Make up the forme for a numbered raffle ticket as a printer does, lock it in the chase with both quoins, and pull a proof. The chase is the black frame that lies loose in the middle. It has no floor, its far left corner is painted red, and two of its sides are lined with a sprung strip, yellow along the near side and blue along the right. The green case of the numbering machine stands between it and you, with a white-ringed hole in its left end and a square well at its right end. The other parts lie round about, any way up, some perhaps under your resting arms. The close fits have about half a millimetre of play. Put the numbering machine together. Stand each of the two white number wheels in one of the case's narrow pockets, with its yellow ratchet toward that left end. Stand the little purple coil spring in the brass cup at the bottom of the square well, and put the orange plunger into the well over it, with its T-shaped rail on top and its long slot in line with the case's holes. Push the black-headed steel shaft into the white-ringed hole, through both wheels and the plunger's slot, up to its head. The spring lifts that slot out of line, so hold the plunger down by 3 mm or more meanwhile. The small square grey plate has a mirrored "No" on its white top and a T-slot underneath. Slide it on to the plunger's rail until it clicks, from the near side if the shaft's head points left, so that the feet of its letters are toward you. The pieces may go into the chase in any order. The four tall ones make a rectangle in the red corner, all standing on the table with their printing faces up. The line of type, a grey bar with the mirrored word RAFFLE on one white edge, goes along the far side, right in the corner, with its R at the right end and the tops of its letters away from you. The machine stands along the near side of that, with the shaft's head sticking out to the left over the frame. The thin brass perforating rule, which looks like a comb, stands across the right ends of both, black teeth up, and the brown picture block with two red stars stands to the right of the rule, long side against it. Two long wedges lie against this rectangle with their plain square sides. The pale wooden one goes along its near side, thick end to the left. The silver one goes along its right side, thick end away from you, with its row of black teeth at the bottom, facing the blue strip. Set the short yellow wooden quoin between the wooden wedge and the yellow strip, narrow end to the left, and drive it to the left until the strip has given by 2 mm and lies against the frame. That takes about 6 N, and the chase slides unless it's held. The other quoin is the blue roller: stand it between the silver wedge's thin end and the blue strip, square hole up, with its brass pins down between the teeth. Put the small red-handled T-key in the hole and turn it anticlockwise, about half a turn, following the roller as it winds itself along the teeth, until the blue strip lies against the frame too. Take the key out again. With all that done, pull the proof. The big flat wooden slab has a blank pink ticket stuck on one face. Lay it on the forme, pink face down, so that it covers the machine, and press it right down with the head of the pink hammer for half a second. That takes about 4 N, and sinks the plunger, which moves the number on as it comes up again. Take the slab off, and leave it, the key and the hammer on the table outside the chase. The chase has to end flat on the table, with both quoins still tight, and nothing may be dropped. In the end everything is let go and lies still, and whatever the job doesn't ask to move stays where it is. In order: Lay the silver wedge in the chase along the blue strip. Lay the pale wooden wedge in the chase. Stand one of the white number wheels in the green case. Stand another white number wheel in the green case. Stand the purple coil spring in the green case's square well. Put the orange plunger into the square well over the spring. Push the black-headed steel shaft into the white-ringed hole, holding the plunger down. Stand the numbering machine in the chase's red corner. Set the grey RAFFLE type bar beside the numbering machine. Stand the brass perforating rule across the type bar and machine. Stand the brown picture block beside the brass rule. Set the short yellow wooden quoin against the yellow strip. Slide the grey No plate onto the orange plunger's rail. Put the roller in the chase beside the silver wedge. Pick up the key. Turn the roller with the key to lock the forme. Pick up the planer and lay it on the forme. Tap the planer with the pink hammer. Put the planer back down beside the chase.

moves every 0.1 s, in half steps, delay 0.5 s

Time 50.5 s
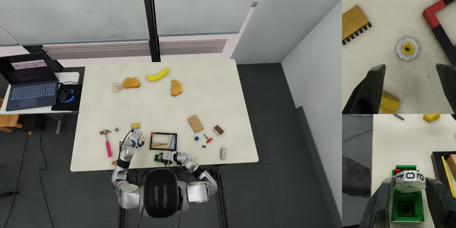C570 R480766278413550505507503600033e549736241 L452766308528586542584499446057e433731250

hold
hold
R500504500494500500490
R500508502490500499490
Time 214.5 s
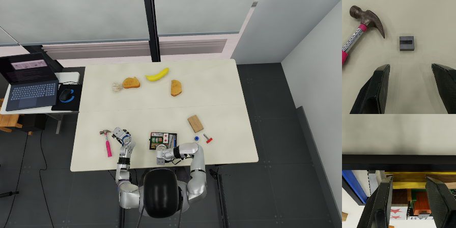C570 R487774296503594534400501507035e528712281 L417768319444565552568499573047e437734250

hold
hold
R494502498
R488504495
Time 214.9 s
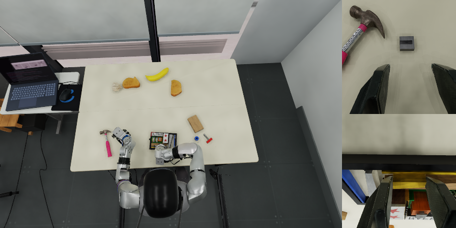C570 R486774296503594534400501508035e527712281 L417768319444565552568499573047e437734250

R490506495
R484504495
R480504495
R478504494
R478504494
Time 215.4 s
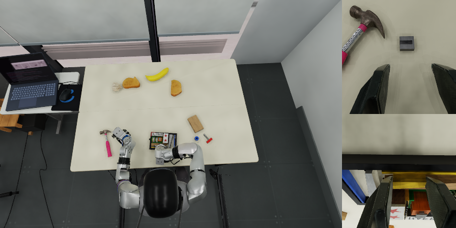C570 R486774296505594534400502508035e526712281 L417768319444565552568499573047e437734250

R478504494
R480504493
R480504493
R478504492
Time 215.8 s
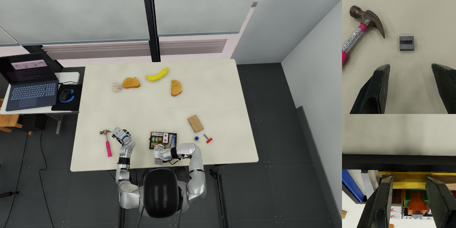C570 R484774297506594535400503509035e524712280 L417768319444565552568499573047e437734250

R480504493
R486504495
R490504493
R490504493
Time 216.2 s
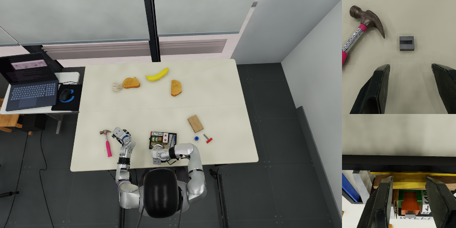C570 R482774297506594535400503510035e522713280 L417768319444565552568499573047e437734250

R490504493
R490504493
R490504493
R492504493
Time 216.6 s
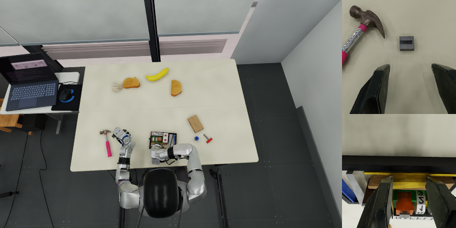C570 R481774297506594535400503510035e521713280 L417768319444565552568499573047e437734250

R493504491
R494498496500498502490
R498492500500500498490
R508488497
R517486493500500500490
R519484489
R519484487500496502490
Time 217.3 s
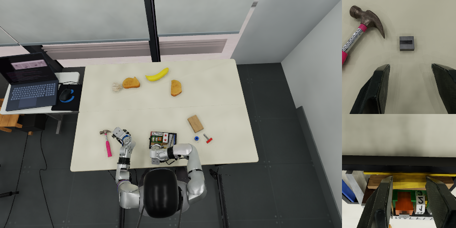C570 R480774297505594535400502509035e521713280 L417768319444565552568499573047e437734250

R519486487
R519486483498494502490
R519486485e520478507
R521486489e518474507
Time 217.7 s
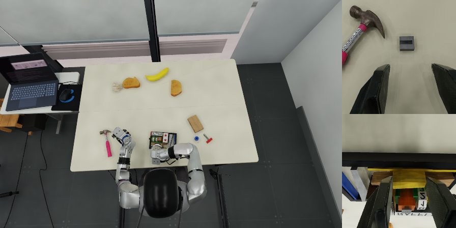C570 R482771296506594535401502510035e523711281 L417768319444565552568499573047e437734250

R515498487
R509508487
R503510492
R500512494
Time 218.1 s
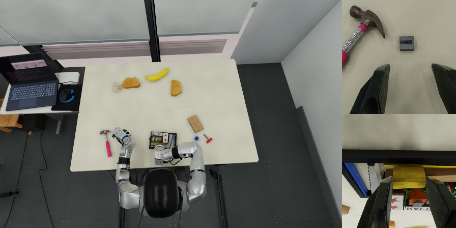C570 R486768295504594535400501508035e527710282 L417768319444565552568499573047e437734250

R500512494
R500508494
R503506492
R501506492
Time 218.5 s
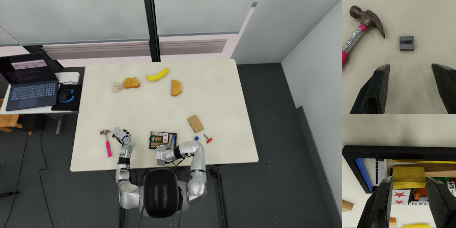C570 R488768295504593536400501508035e528707282 L417768319444565552568499573047e437734250

R501506492
R500504494
R500502496
hold
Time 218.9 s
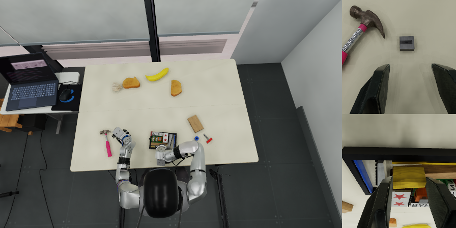C570 R488768295504594535400501508035e528708282 L417768319444565552568499573047e437734250

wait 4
R500502504502500502490
R500502506504500504490
R502502506
R501502508
R501504508
R502504506
R501502510
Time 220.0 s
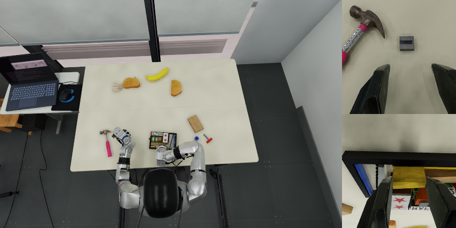C570 R488769293503594534400501507035e528708282 L417768319444565552568499573047e437734250

R501502512
R501500514
R500500500500500500490
R500500500
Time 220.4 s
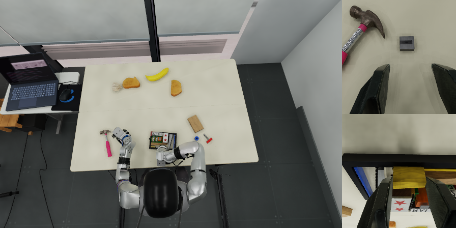C570 R488770294503594535400500508035e528709282 L417768319444565552568499573047e437734250

hold
hold
R502500506
R503500510502500500490
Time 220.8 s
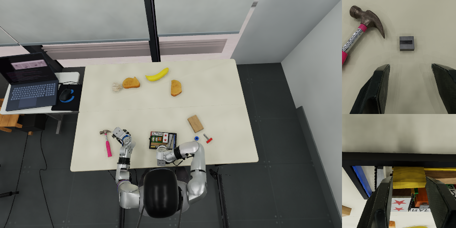C570 R488770294502594535400500507035e528709282 L417768319444565552568499573047e437734250

R503500514
R503498516
R503500516
R503500514
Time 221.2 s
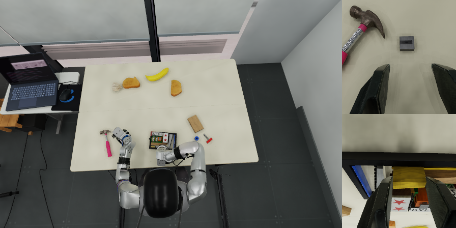C570 R488770294502594535400500507035e528709282 L417768319444565552568499573047e437734250

R503500512
R505498510
R504498506
R504498506
